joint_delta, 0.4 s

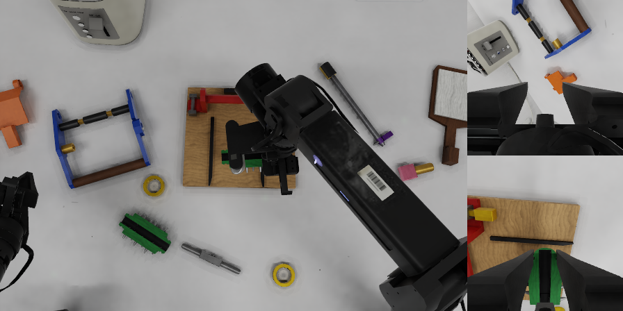R joints 36 119 109 -80 1 -59, 330 -73 86, 0 0 -100, -100 -8 0, 28. L joints 9 39 41 -42 1 -59, 243 333 170, 76 11 -64, -62 42 -66, 46. Camera 160 5 759, 24 0 -97, 2 -100 0

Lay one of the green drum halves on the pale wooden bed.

R520545546494504563472 L500500500500500500501
